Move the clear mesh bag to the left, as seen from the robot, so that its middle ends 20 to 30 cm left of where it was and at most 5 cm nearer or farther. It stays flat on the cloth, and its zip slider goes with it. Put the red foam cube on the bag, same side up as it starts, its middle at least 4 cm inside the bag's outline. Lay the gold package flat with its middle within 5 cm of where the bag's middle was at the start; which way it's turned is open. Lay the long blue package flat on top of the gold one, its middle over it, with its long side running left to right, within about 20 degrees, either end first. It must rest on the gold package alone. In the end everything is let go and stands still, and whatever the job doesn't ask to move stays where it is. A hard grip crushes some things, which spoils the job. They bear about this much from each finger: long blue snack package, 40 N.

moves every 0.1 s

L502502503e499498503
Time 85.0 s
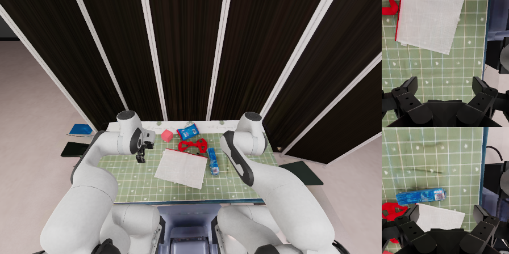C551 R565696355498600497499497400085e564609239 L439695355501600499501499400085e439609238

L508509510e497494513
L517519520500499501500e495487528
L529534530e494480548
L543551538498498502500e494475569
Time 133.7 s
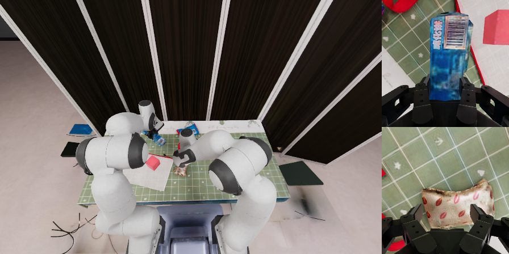C551 R500749378501600500455501411075e544609303 L437733416500600500444500417040e440610313

R563447507
R566452505
R564455504
R561455503
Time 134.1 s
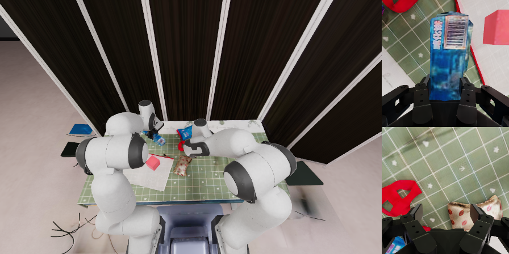C551 R519736384501600501454501411075e554604295 L437733416500600500444500417040e440610313

R559455503499497501500
R558454504499497501500
R539466499499497501500
R521478496499497501500
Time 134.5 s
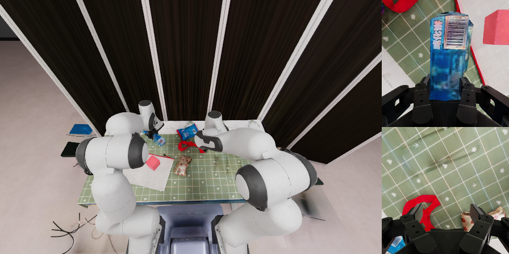C551 R536725388501600501454501411075e561602289 L437733416500600500444500417040e440610313

R505489493499497501500
R498495491498497501500
R497497491498497501500
R497497491498497501500
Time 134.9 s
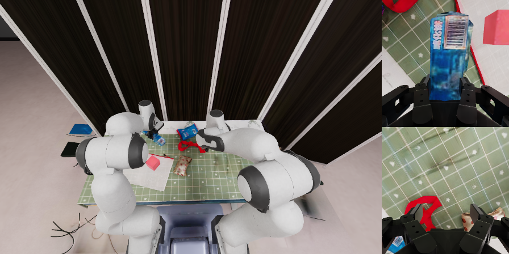C551 R537724388501600501455501411075e562602288 L437733416500600500444500417040e440610313

R497496492499497501500
R497496494
R498496495
R500497496
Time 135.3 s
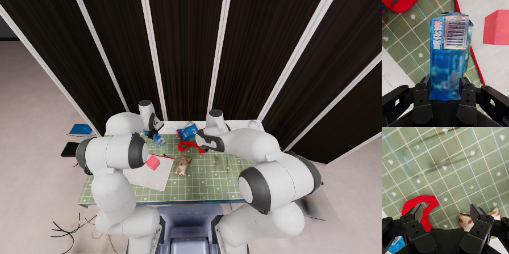C551 R536723387501600500457500410075e563602287 L437733416500600500444500417040e440610313

R501499497
R501501498
R501502499
hold
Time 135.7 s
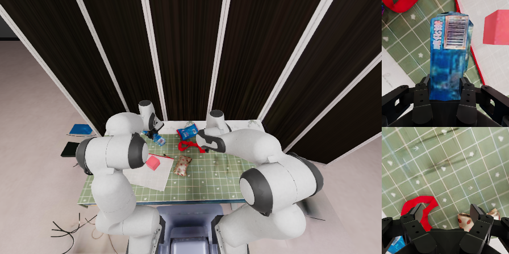C551 R537723386500600500457500410075e563602286 L437733416500600500444500417040e440610313

hold
R498501502
R498500502
R498500502
R499500502
R499500502
R500500502
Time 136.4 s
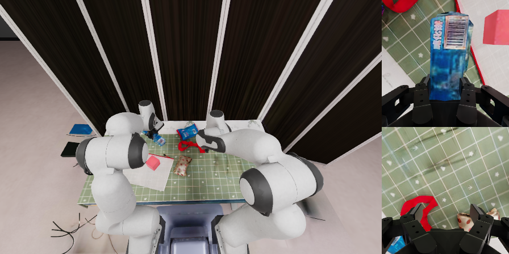C551 R536723386500600500457500410075e563602286 L437733416500600500444500417040e440610313

L502500499500499500500e500500500
L508501497500497499500e502500499
L516503493500494499500e503499497
L527505488500491499500e506497495
L538507483500487499500e508496492
L546508478500484499500e510495489
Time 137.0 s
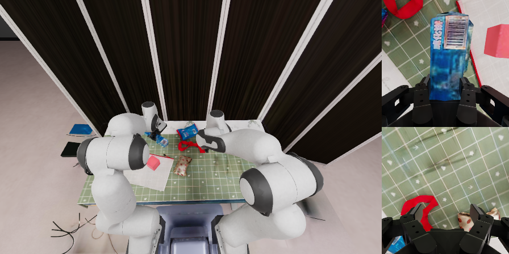C551 R536723386500600500457500410075e563602286 L443734413500600499450499413040e441610312

L551509473501481499500e511494487
L553509468501479500500e511493484
L554510463501478500500e511493482
L553510459501477500500e510492481
